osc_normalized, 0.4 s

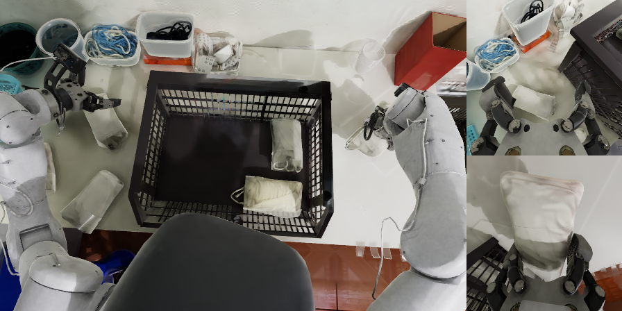R 611 -338 94, 25 -10 -96, -36 -93 0, 91. L 459 447 211, 76 -30 -58, -37 -93 0, 120. Camera 170 -13 923, 28 9 -96, 30 -95 0

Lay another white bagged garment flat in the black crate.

[-0.110, 0.243, 0.518, 0.045, 0.054, 0.110, 0.17, 0.000, 0.000, 0.000, 0.000, 0.000, 0.000, -1.00]
